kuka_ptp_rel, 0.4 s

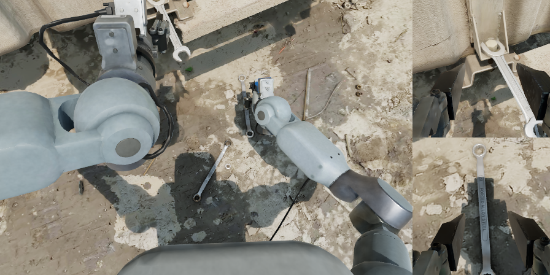R joints -27 62 -24 70 74 -34 36, 644 -178 147, 57 2 -82, 3 -100 -1, 44. L joints 95 48 -89 -130 -152 -5 -68, 520 110 725, 90 1 -43, 1 -100 0, 50. Camera 101 13 1185, 36 -1 -93, -4 -100 0

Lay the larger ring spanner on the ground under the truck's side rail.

R: PTP_REL {A1 0.05, A2 0.12, A3 -0.24, A4 -0.33, A5 0.06, A6 0.23, A7 -0.13}
R: GRIP(44.6)
